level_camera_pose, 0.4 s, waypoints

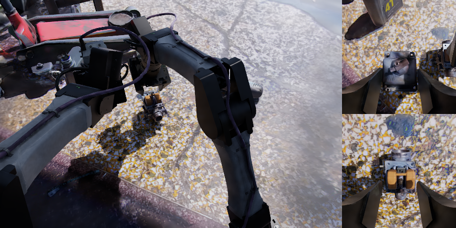R -65 627 617, -16 88 45, 94 0 33, 56. L -186 546 514, -29 53 80, 94 1 33, 56. Camera 750, 0 77 63, 100 0 0
R484657404484588545594500533056 L454636378471553580594501533056

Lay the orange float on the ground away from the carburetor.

R484663403486589544595499532055 L454636378471553580594501533014
